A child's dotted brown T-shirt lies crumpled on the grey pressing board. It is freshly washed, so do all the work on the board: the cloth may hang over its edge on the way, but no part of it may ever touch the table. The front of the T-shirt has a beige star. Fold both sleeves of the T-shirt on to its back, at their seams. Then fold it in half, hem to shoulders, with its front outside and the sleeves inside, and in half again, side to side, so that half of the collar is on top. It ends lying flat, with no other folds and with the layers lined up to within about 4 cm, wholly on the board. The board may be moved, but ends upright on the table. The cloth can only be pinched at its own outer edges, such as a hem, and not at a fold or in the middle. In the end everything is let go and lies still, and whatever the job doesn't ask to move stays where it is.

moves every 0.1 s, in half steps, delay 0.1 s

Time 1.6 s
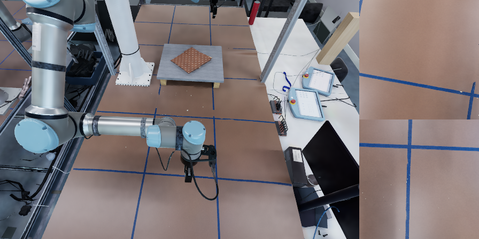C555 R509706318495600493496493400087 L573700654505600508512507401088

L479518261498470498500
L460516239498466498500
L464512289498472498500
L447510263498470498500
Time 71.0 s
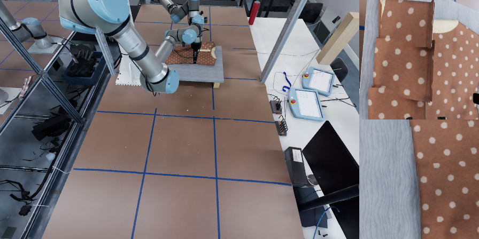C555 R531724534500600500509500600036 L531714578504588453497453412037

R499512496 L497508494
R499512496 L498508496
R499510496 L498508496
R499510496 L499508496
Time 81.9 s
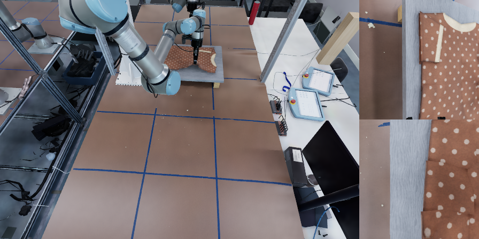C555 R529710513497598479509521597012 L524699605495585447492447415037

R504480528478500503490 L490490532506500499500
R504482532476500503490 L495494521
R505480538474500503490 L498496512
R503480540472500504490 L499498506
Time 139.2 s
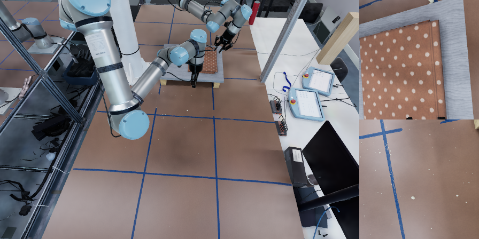C555 R523696445500600500526500597036 L570707544460591506590540485037

hold
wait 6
L494504497498506500500
L476516485496524497500
L447530467489548493500
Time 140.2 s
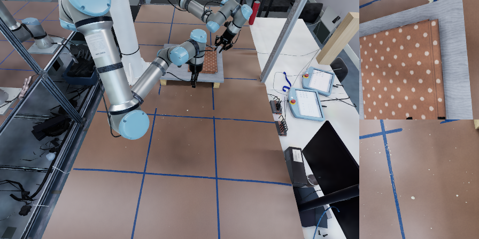C555 R523696445500600500526500597036 L570707543460592506590540485037

L414548443482578488500
L381560423476606483500
L357564406469630480500
L335560390465644476500
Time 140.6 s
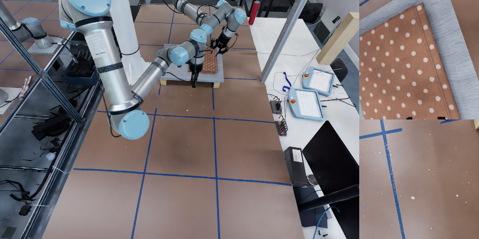C555 R523696445500600500526500597036 L564710539465593509586536463037

L321550382462652475500
L317536381460652473500
L320520384462644473500
L333504397466630472500
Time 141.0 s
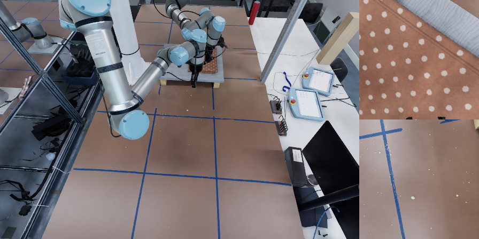C555 R523696445500600500526500597036 L542718524484598511544517412037

L356494414471608476500
L391490436477580481500
L426492459486552488500
L456494475491530493500
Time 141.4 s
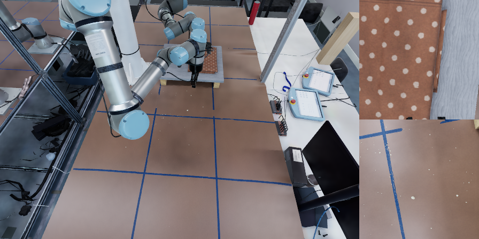C555 R523696445500600500526500597036 L525718513497600502500502400037

L474498489496516497500
L485500496498508498500
L492502499
L494502499
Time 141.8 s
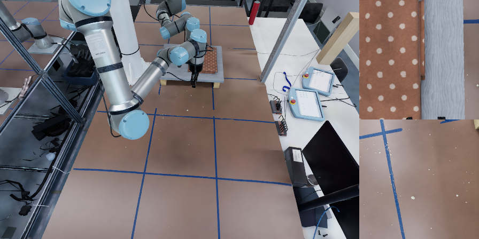C555 R523696445500600500526500597036 L521717511500600500490500400037

L496502501
hold
hold
hold
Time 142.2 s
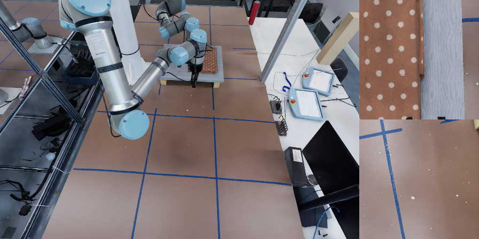C555 R523696445500600500526500597036 L520717511500600500490500401037

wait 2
L510504501
L518508502
L525512503
L531512504
L531512502
L529510502
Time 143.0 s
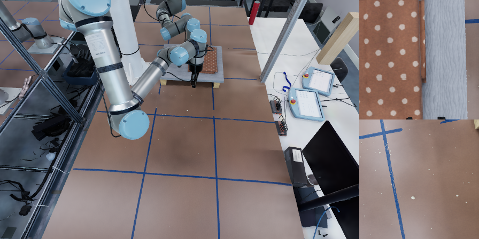C555 R523696445500600500526500597036 L522719511500600500490500401037

L526508501
L524508501
L522506501
L522506499
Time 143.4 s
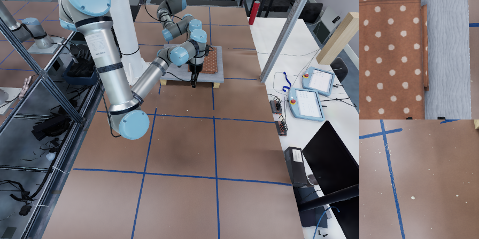C555 R523696445500600500526500597036 L525721512500600500490500401037

L520504499
L518504500
L514504498
L510506499
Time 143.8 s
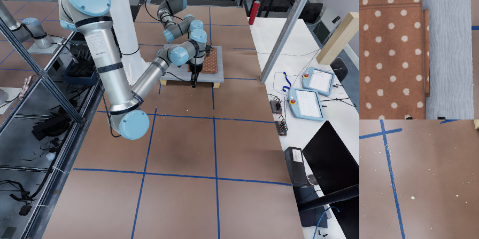C555 R523696445500600500526500597036 L527722512500600500490500401037

L508506499
L506506499
L506506499
L506506499
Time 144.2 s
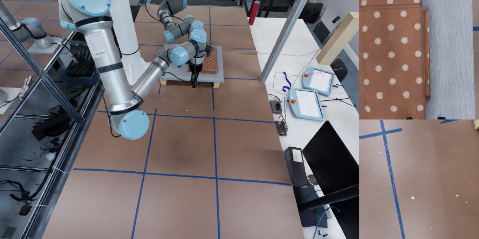C555 R523696445500600500526500597036 L527723512500600500490500401037

L504506499
L504508499
L504506499
L502506500
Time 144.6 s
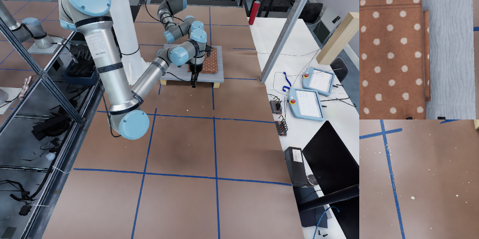C555 R523696445500600500526500597036 L528723512500600500490500401037

L502508500
L502508500
L502508500
L500508500
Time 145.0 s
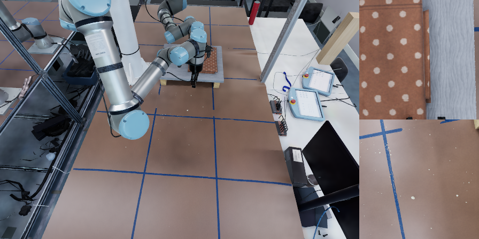C555 R523696445500600500526500597036 L528724512500600500490500401037

L500508500
L500506500
L500506500
L500504502500498500463
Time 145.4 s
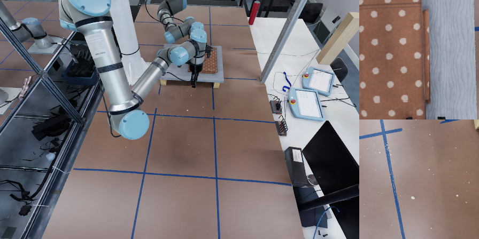C555 R523696445500600500526500597036 L528724512500600500490500401037

L500504502500498500463
L500502502500498500463
hold
L500502500500500500477
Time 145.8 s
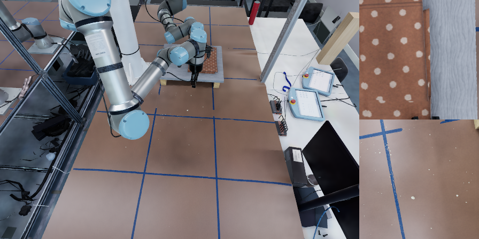C555 R523696445500600500526500597036 L528725512500600499490499400018

L500500500500500500488
L500500500500500500488
L500500500500500500488
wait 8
L500488500
L500476502
L501464504
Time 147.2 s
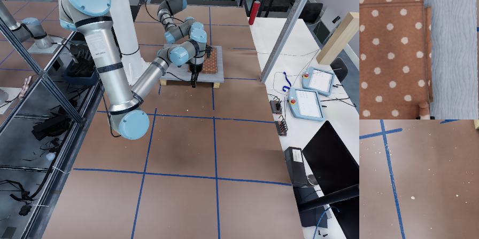C555 R523696445500600500526500597036 L528725512500600500491500400012

L502454504
L505448505
L505446505
L504444503
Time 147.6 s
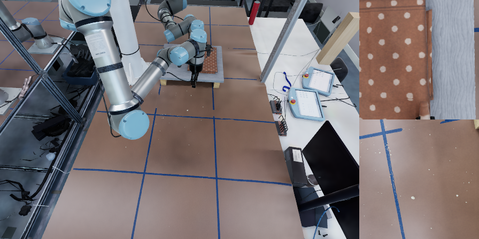C555 R523696445500600500526500597036 L528721513500600500491500400012

L504452501
L504452503
L503452508496500501490
L503450510
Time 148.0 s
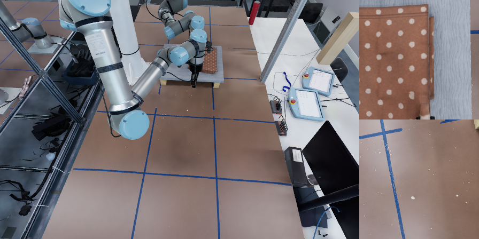C555 R523696445500600500526500597036 L528716514500600500491500400012

L504450514492500501490
L504452518492500501490
L507450519492500501490
L507450519492500499490
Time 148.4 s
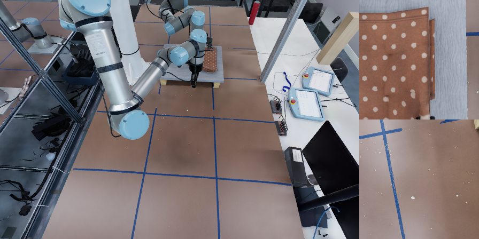C555 R523696445500600500526500597036 L528710515499600498490497400012

L506458515
L505460520492500499490
L505462522490500501490
L505460526488500502490
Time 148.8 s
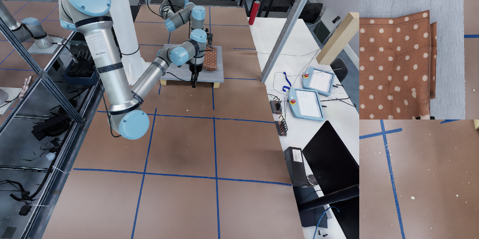C555 R523696445500600500526500597036 L528705517499600495490495401012

L506458528486500502490
L506458529486500502490
L506456529486500500490
L506456529486500500490
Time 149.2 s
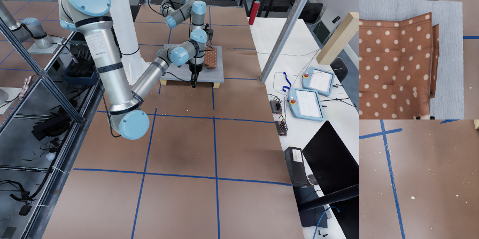C555 R523696445500600500526500597036 L529701520498599490490489401012

L505464524488500500490
L505466526488500500490
L506468529488500502490
L506468533486500502490
